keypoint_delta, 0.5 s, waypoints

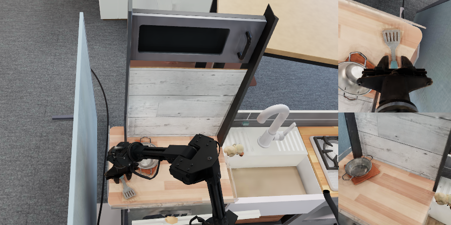R -27 873 406, 3 100 1, -92 3 -40, 26. Camera 913, 10 79 60, 99 -13 0

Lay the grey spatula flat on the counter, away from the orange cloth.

R501530500504500503496500500
